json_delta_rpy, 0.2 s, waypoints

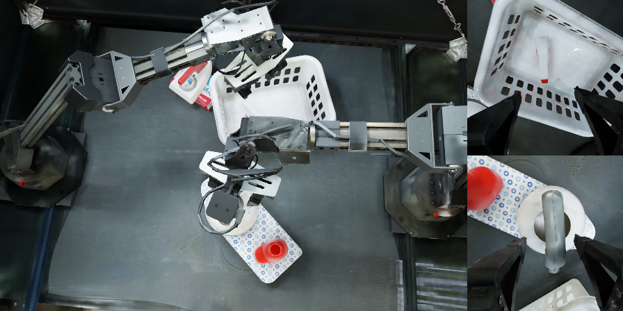R -64 -11 150, -31 7 -95, 31 95 -3, 52. L 180 -36 178, 2 1 -100, 70 -72 0, 61. Camera -211 -6 956, 28 1 -96, 8 -100 1

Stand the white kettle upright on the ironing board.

{"right": {"position": {"x": 19.5, "y": -2.9, "z": 57.0}, "rotation": {"roll": 1.6, "pitch": 0.7, "yaw": -0.5}, "grip": 0.99}, "left": {"position": {"x": 0.3, "y": -0.1, "z": 0.6}, "rotation": {"roll": -0.2, "pitch": -0.2, "yaw": -0.2}, "grip": 1.00}}
